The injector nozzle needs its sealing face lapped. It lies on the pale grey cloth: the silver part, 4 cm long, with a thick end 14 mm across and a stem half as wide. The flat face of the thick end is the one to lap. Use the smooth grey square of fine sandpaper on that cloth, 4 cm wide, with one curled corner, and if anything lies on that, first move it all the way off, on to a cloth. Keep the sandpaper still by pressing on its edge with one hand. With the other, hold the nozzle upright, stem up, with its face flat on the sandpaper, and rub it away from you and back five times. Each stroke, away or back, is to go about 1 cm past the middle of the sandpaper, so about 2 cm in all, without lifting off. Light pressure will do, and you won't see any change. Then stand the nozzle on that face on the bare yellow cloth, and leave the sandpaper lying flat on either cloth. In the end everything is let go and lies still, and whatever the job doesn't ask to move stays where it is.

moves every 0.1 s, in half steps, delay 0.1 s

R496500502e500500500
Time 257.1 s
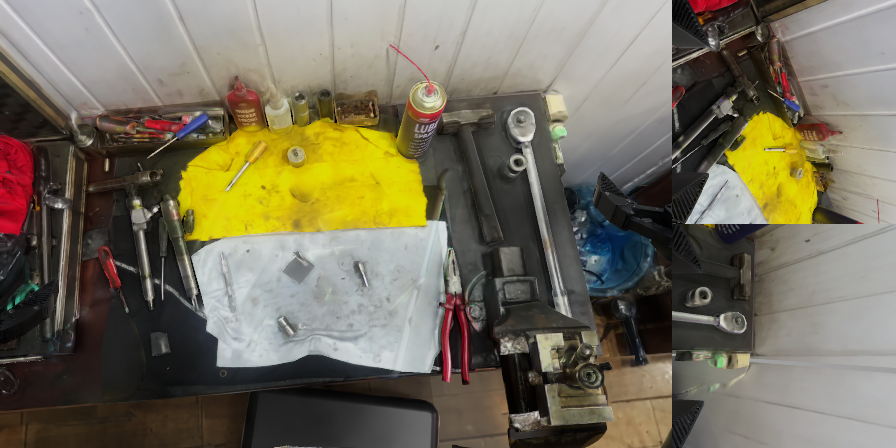C573 R597660322487557581599502515103e582652202 L397664290539560570588499452103e420642178

R484502509502498498500e502500500
R467504520502494494500e504498502
R449506527504488492500e506498502
R432508534505486490500e508498502
R418514537505486490500e508496502
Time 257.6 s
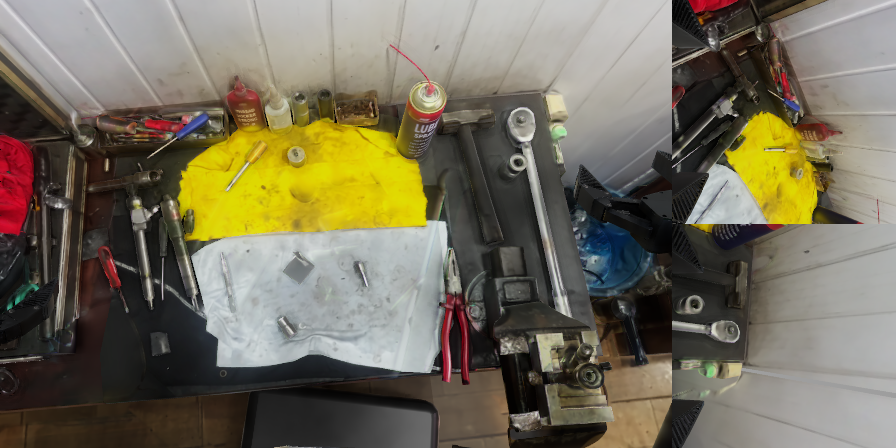C573 R590660327486556582598497519103e582651202 L397664290539560570588499452103e420642178

R398516534505484490500e510496501
R385518530508482492500e512496501
R373522523510482493500e512496499
R368528511508484496500e512496499
R360536496506486498500e512494499
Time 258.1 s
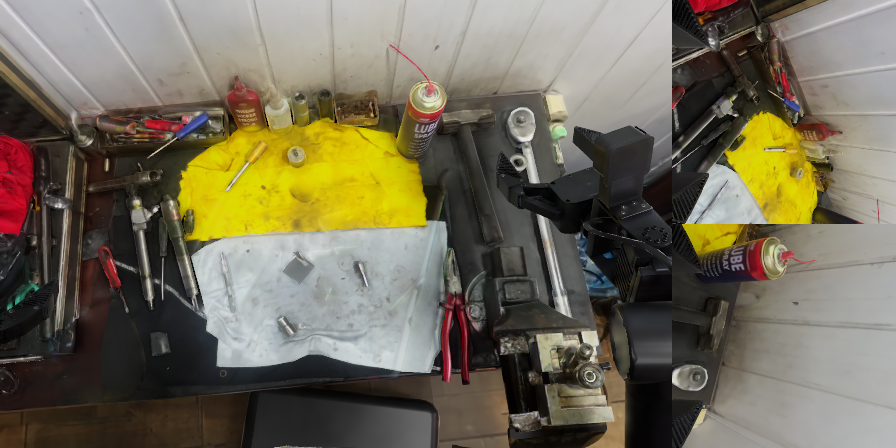C573 R563664335479551584594488531103e585650203 L397664290539560570588499452103e420642178

R361540484504488500500e514494499
R364546467500488502500e514494497
R373548453498490504500e514494495
R383554440496494506500e514494493
R398560429492498506500e514494493
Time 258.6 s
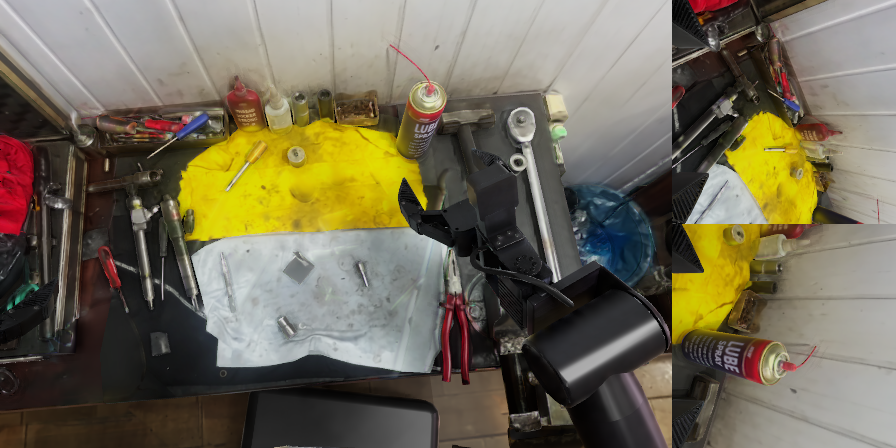C573 R530674328472548583592489537103e588649202 L397664290539560570588499452103e420642178

R411566419488500505500e514494493
R427566414486502505500e514494493
R441564413484504503500e514494491
R457562414484504501500e512494493
R468556420486504501500e512494491
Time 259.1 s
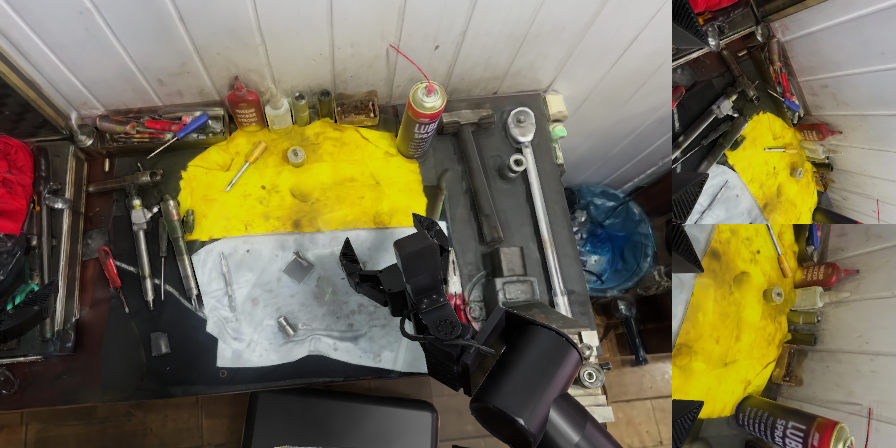C573 R512689308473556578594497535103e591647200 L397664290539560570588499452103e420642178

R482552427486506499500e512494493
R489544437486504499500e508496496
R491532452490502499500e506496496
R497518474e504498498
R499508488e502498500
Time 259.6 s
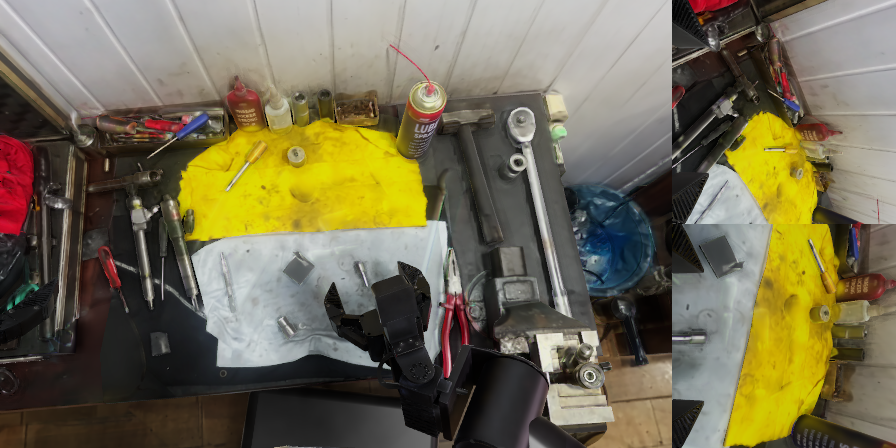C573 R508700293476564573595500531103e593646199 L397664290539560570588499452103e420642178

R502502498
hold
hold
hold
R502504498500502500460 L500500500500500500460
R502506500500502500460 L500500500500500500460
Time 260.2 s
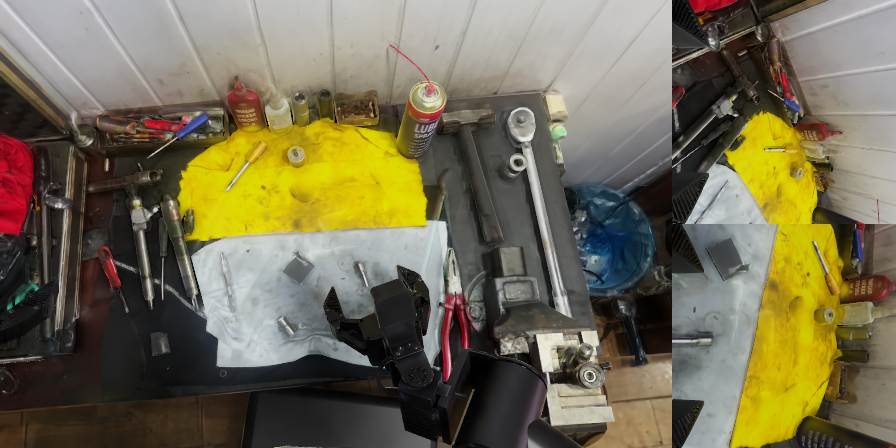C573 R508700292477564573595500531101e594646199 L397664290539560570588499452101e420642178

R502508498498500500460 L500500500500500500460
R502508500500500500460 L500500500500500500460e483484485
R502506500500500500460 L500500500500500500460e479478481
R502506498500500500468 L498504494498500502460
R502508498500500500481 L500502500500500500460
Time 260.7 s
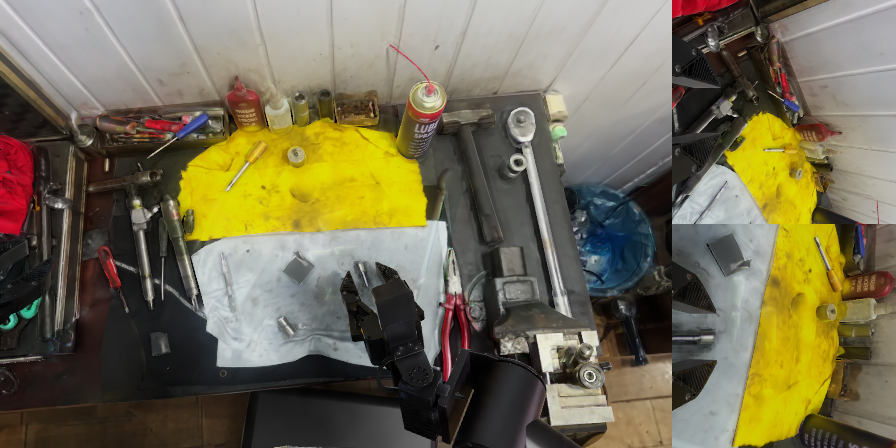C573 R508702293477564573595500530037e594646198 L397664290539561570588499452035e418640176

R504510498500500500493 L502500502500500498472
R504510498 L502500502500500500486e481480483
R502506498 L500498500e479476481
R500506498 L500502494
R500508498
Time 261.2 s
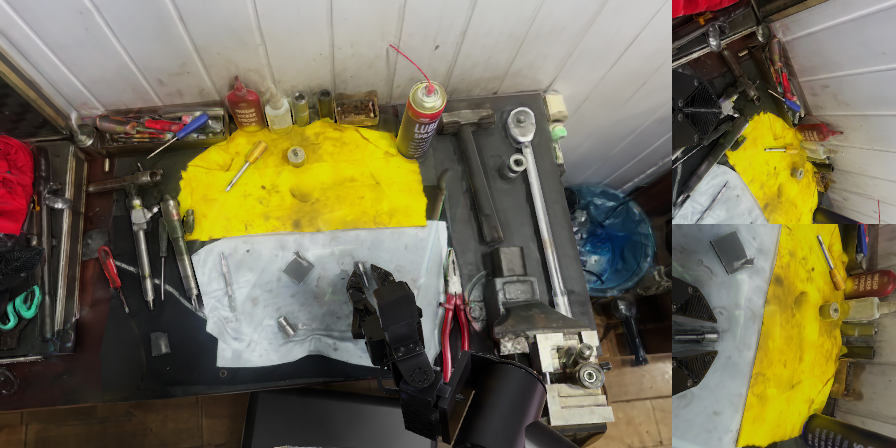C573 R509703292477564573595500530024e594646198 L397664290539561569588499452000e416638174

R500510498
R500508498 Le481480487
R498508498 Le479476485
R498508498 L498504496
R498508498
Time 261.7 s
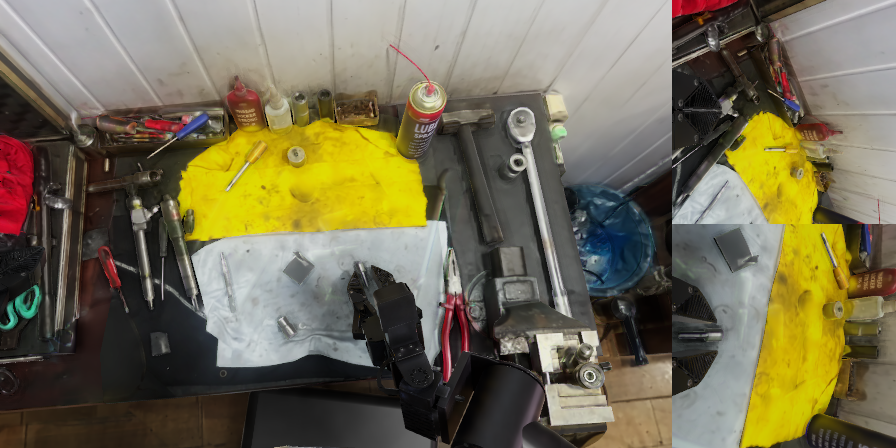C573 R509705292477564573595499530024e594646198 L398664290539561569588499452000e414635172

R498506500
R498504500 Le483482489
R498504500 Le481478487
R498506500 L500504498
R498506498
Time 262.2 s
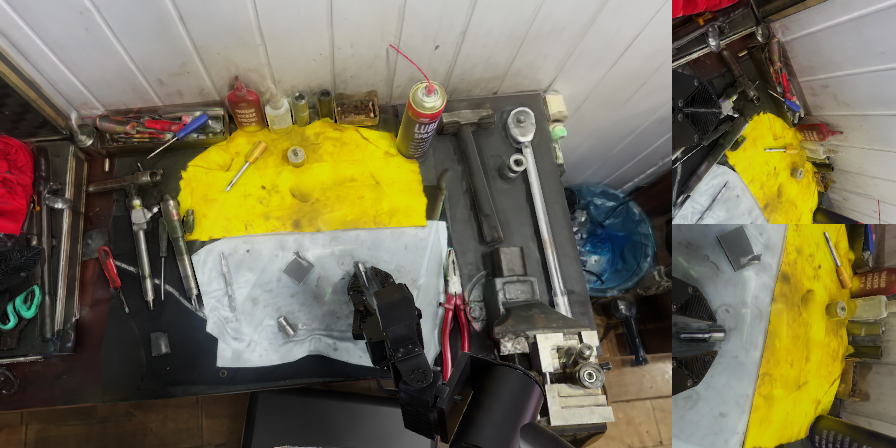C573 R509706292477564573595499530024e593646198 L397664290538561570588499452000e412633171

R498506498
R498508498
R500500500 L500500500
R500500500
hold
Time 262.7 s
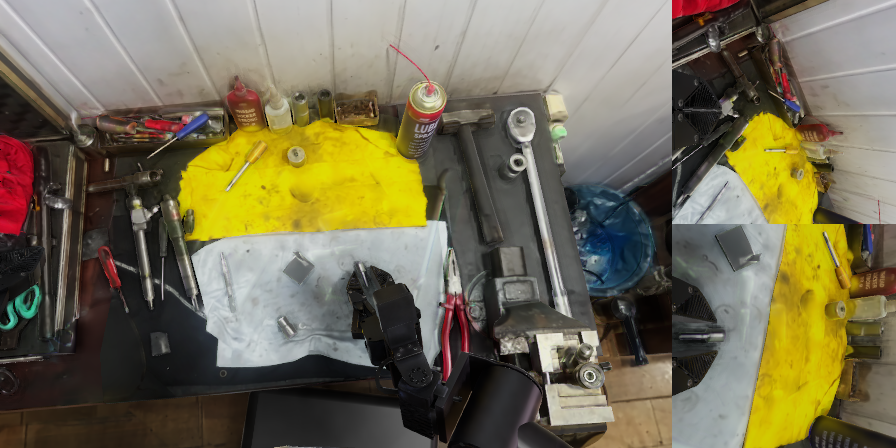C573 R509707293477564574595500530024e593646198 L397664290538561570588499452000e412633171

hold
hold
R502500498
R502498496
R502500496500500500475
R502500498500500500475
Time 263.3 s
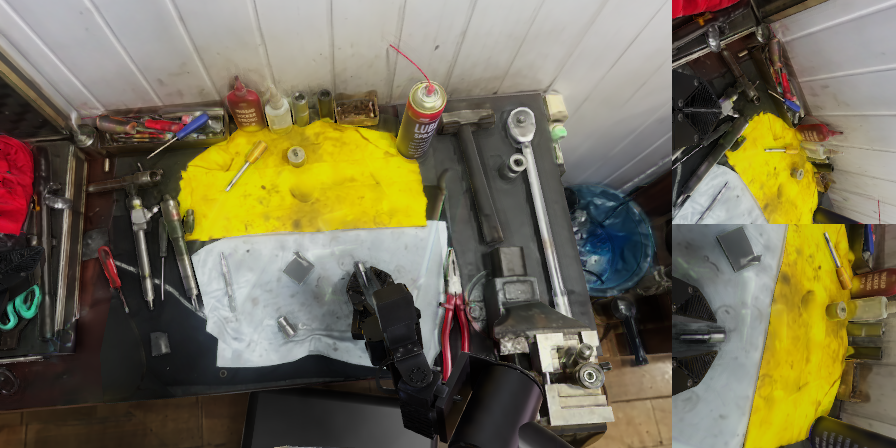C573 R509707292477564573595500530020e593646198 L397664290538561570588499452000e412633170

R502500500500500500484
R502500500500500500494
R502492500500500500494
R500484498500500500494
R498478500490510507494
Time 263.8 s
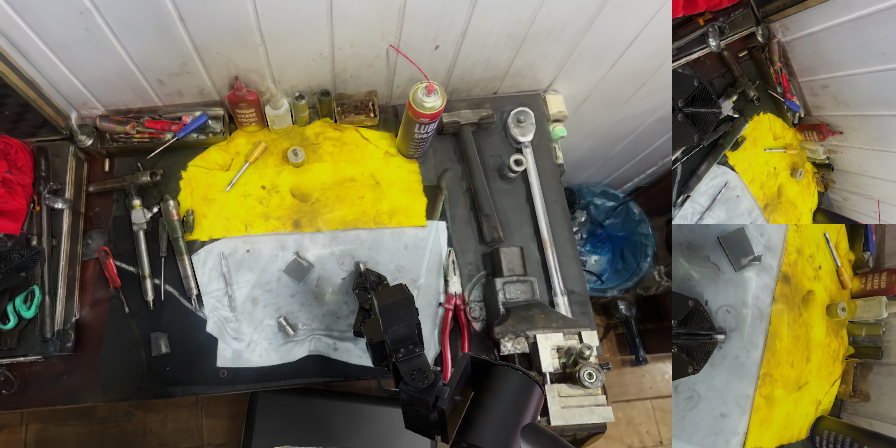C573 R509706292477564573595500530006e593646198 L397664290538561570588499452000e412633170

R498478500479520513494
R492472506477522517494
R492474506477522519494
R490478507477524517494
R488480507477524517494
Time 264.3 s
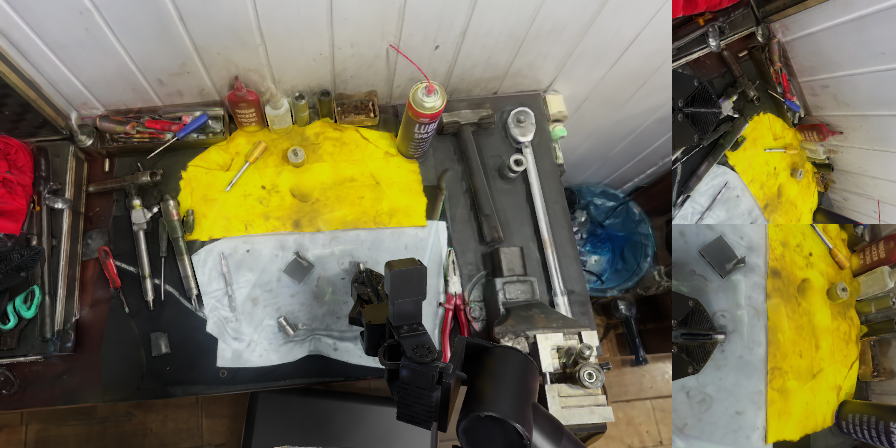C573 R508701291480575563598516512006e587649198 L397664290538561570588499452000e412633170

R484482507477524519494
R488486507477524517494
R482488505477524517494
R480490505475524517494
R478490503475524517494
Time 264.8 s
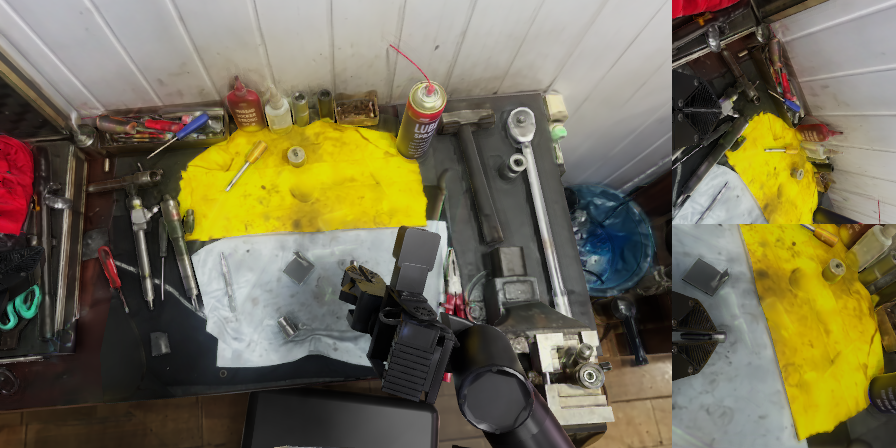C573 R504698291479585549594531486006e574654199 L397664290538561570588499452000e412633170

R480490509477524517494e475506527
R478490507477524517494e488502533
R480492507477522515494
R472494506475522517494
R474494507475524517494e479502527
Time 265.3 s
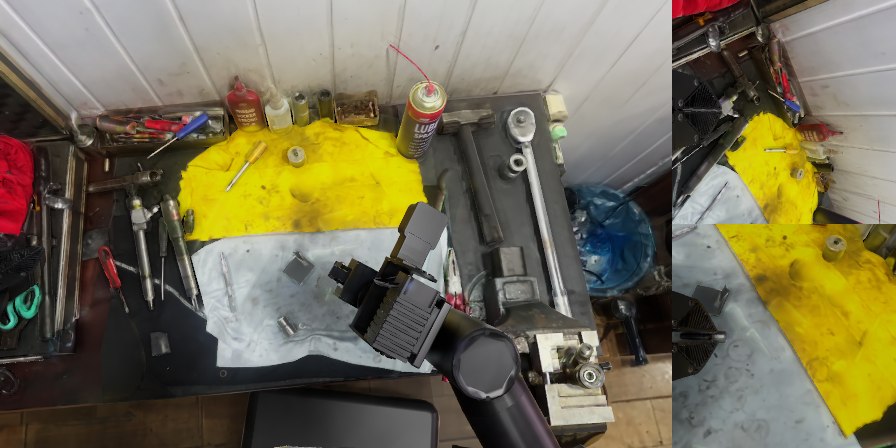C573 R499696291474591533583538460006e566655204 L397664290538561570588499452000e412633170

R476496507475524517494e492500531
R478498507477522515494
R476498505477524517494
R474498505475524519494e487498521
R476502503473524518494e499498526
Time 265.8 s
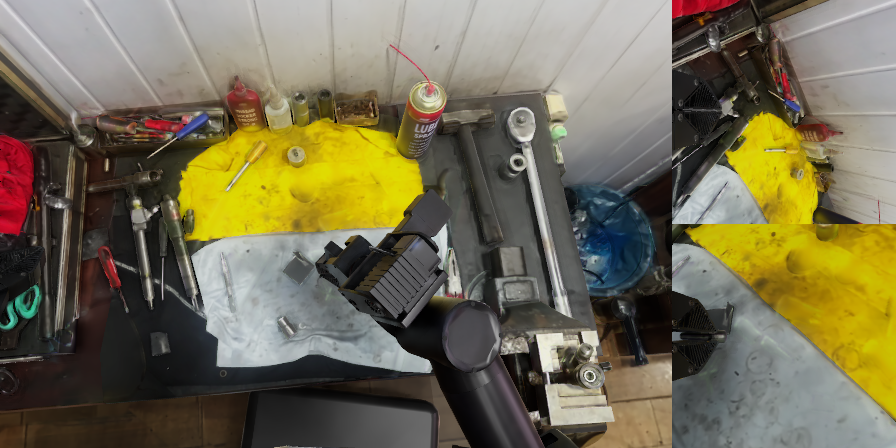C573 R493696292465592518565538435006e559656209 L397664290538561570588499452000e412633170

R482502505477522513494
R478502503477522517494
R478502503475524517494e493498516
R482508501473524518494e503498520
R484506505475522515494
